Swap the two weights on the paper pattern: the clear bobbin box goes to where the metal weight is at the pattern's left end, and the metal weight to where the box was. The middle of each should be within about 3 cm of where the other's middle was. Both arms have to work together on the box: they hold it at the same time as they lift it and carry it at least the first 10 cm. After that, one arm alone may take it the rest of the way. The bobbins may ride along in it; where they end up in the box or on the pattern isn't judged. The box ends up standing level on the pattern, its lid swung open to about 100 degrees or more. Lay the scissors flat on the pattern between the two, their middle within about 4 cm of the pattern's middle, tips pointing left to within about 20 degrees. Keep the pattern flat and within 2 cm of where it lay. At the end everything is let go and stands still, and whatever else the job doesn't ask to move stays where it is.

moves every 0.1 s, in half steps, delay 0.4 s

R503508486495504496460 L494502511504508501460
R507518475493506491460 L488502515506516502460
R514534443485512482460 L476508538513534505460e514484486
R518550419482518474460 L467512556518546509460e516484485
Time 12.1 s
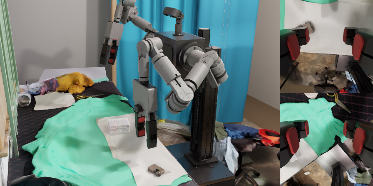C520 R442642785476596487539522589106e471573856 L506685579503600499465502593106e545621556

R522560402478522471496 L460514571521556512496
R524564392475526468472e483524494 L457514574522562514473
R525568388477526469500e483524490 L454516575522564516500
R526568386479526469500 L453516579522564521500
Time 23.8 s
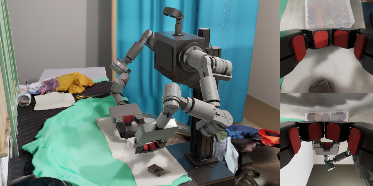C520 R496705620533524409594498533001e475661786 L505710595478579558595503532000e589648554

R501500496
hold
R499500496
R499500496
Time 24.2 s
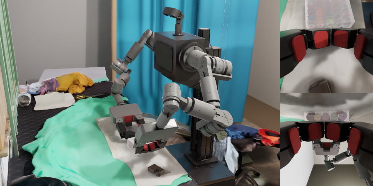C520 R496705619533524409594498533001e475661785 L505710595478579558595503532000e589648554

R501498496
R502500494
R502500494
R501500496
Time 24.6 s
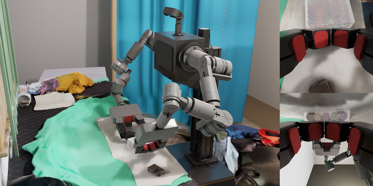C520 R496705618533524409594498533001e476661784 L505710595478579558595503532000e589648554

R501500496
R502500494
R502500494
R502500494
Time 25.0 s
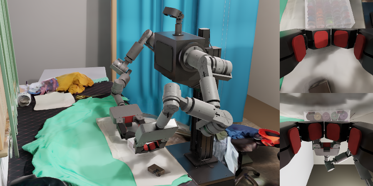C520 R497705617533524409594498533001e476660784 L505710595478579558595503532000e589648554

hold
R501500498
R501500496
R502500494
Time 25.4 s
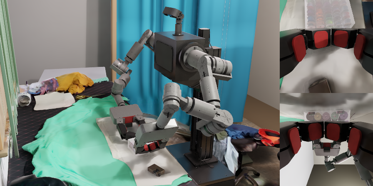C520 R497705616533524408594498533001e476660783 L506710594478579557595502532000e589647553

R500500500
R500500500
hold
hold
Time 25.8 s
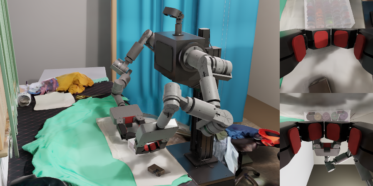C520 R497705615533524409594498533001e476660782 L506710594479579557595502532000e589647553

hold
R501492498
R502486494
R502474494
R503462492
R505454487
R505452485
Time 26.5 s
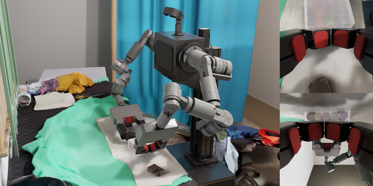C520 R497705615532525409594499533001e476659782 L506710594478579557595502532000e589647553

R509452482
R507456479
R512458472
R516458467
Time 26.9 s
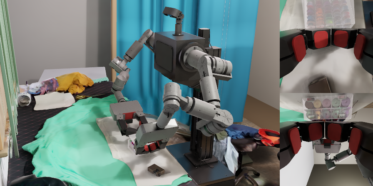C520 R497694612532524408594498533001e472655781 L506710593478579557594502533000e589647553

R522474455500500500516 L504496489
R527490444500500500516 L509492476
R529514442500500500540 L515472452
R530532447500500500526 L524454432
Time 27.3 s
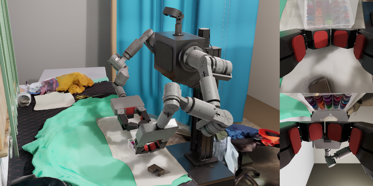C520 R500685607532523408595498533001e471651776 L506710594478579557594502533000e589647553

R522536461500500500540 L519468441497494497540
R516534474500498500540 L513494458492486493540
R509518486499498497538 L520502439483472488540
R506502496499500497521 L529502419478462484540
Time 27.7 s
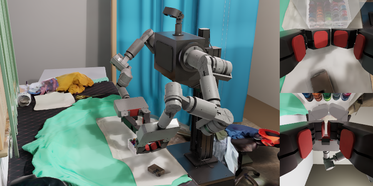C520 R505687597532524408594499533042e476649767 L508706588478578558595502532000e589644552

R500500500500500500505 L530504409476458485540
L531504407477458487533
L525504430484468490522
L519502454489478494510
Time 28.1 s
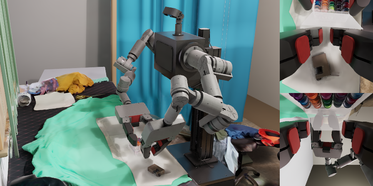C520 R507692592532524408594498533106e485649760 L512703574475586545587500548075e594640550

L508502477494490498500
L502502494
hold
hold
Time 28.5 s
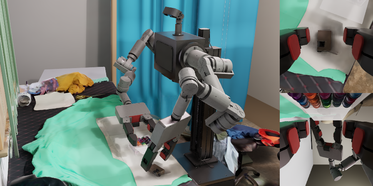C520 R507692592532523408594498533106e485650760 L517703560473592529575501566106e599638550

hold
R490496516501502498500
R482492534
R460486571505502493500
R439480599506504489500
R421482620508506490500
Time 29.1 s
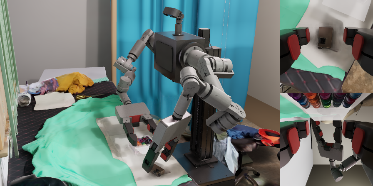C520 R507692593533523408594498533106e483650762 L517703558473592527573502568106e600638550

R417480632508508490500
R415484635509508493500
R415488635509508493500
R415498635511510493500
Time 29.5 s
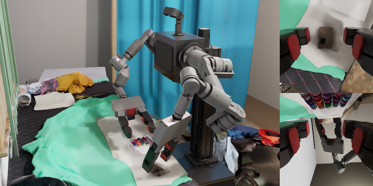C520 R498687609532524408595491531106e470650778 L517703558473592527573502568106e600638550

R417506638511510493500
R417510638511510493500
R417514638511512493500
R417512636510512495500
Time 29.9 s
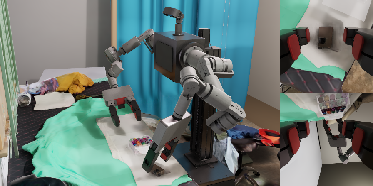C520 R481684636528527408596485525106e458644806 L517703558473592527573502568106e600638550

R417514636511512498500
R419514637511514498500
R419512637511516498500
R419512637511516498500
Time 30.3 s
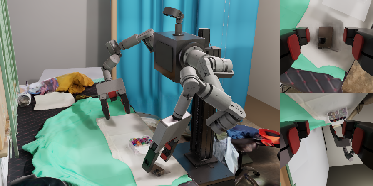C520 R462687669522535409596478515106e458636835 L517703558473592527573502568106e600638550

R419512637511516500500
R421512637512516502500
R421512637512516502500e544446560
R419512637510518501500
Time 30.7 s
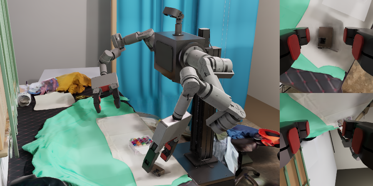C520 R445690697513542410597476503106e465627855 L517703558473592527573502568106e600638550

R420510635509520503500
R422512636511520504500
R422512634511520506500
R422510634510520508500
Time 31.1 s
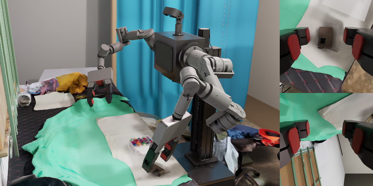C520 R431691722503548412597478492106e473618867 L517703558473592527573502568106e600638550

R422510636508522507500
R422512636508522507500
R422512636507522509500
R428516625507522511500
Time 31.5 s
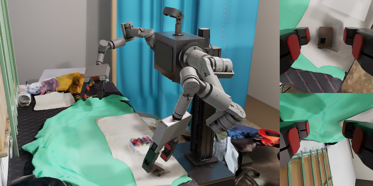C520 R414694751489555417595483476106e483610875 L517703558473592527573502568106e600638550

R434522612507522511500
R445530595506518508500
R459534574504514508500
R473528546502510505500
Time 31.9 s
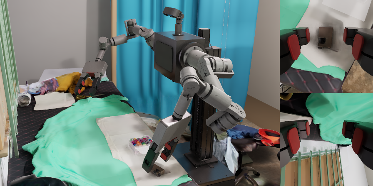C520 R394696783469558425590493458106e490605880 L517703558473592527573502568106e600638550

R486520527501506503500
R494508511
R499502504
hold
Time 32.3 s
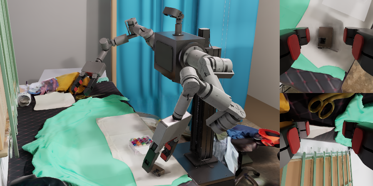C520 R386702799459559430586499449106e492604880 L517703558473592527573502568106e600638550

hold
hold
hold
hold
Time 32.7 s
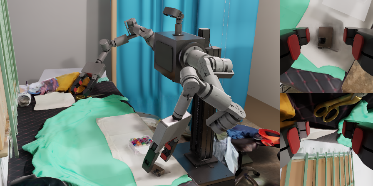C520 R385704801458558431585500448106e492604880 L517703558473592527573502568106e600638550

hold
R500504500 L497506501495504496500
R500510500 L494512504492508493500
R502512501 L490514505491508490500
R502512501 L490514505491508490500
R500508500 L490510503493508495500
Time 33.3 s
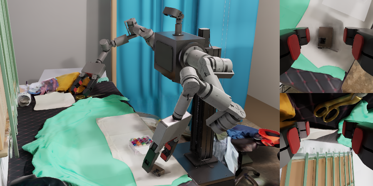C520 R385704801457558431585500448106e492604880 L518704558474593526573501568106e600638549

R500512500 L496510501
R500516500 L498510499
R500518500 L498510499
R500512500 L500510500
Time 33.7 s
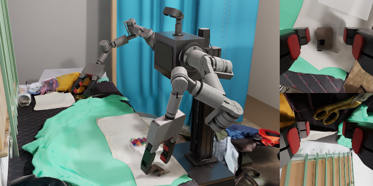C520 R385706801458558431585500448106e491605880 L516707560482596523578500563106e596634547

R502508501 L500508500
R502506501 L500506500
R502508501 L500504500
R500506500
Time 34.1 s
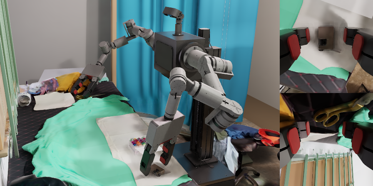C520 R385708800457558430585500448106e490606880 L516709559482596521578501563106e596634547

hold
hold
R500500500
hold
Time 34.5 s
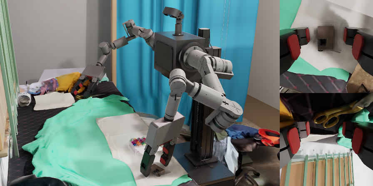C520 R385709800457558430585500447106e490607879 L516710559482596521578501563106e596635547

hold
hold
hold
hold
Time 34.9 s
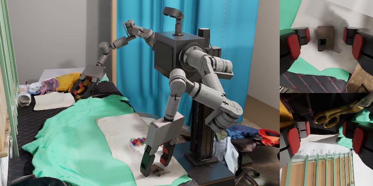C520 R385709800457558430585499447106e490607879 L516710559482596521578501563106e596635547

hold
hold
hold
R500500500500500500481 L500500500500500500460
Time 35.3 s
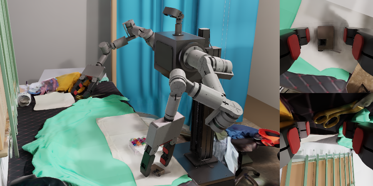C520 R385709800457558430585499447106e490607879 L516710559482596521578501563106e596635547

R500496500500500500481 L500502500500500500460
R502498501500500500460 L500500500500500500460
R500500500500500500464 L500500500500500500460
R500500500500500500460 L500500500500500500460
R500498500500500500460 L502500501500500500480
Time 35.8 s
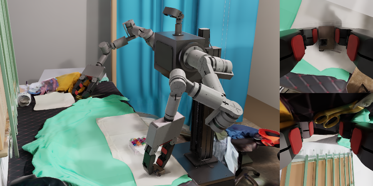C520 R385709800457558430585499447082e490607879 L516710559482596521578501563056e596635547

R500498500500500500460 L500498500500500500489
R500500500500500500460 L500498500500500500489
R500500500500500500460 L500494500500500500489
L500488500
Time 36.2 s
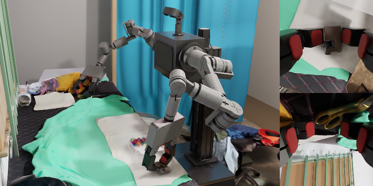C520 R385710801457558430585500448051e490607879 L516711559482596521578501563021e596635547

R500492500 L504468495
R500488500 L510452489
R499468502 L505466491
R499452502 L501490498
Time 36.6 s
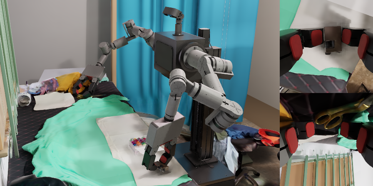C520 R385710800458558430585500448051e490606879 L516710559482596521578501562021e596634547

R497466501
R499490502
hold
hold
